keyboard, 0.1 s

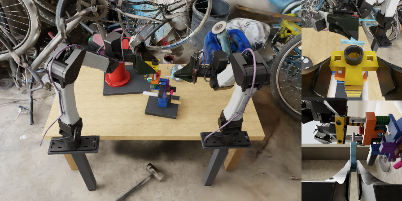R 122 758 822, -99 1 16, 1 100 0, 10. L 20 724 841, 99 -1 -15, -15 -8 -98, 78. Camera 1402, 0 75 66, 100 0 0

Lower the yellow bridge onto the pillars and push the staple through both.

R> x10 L> f3 x41
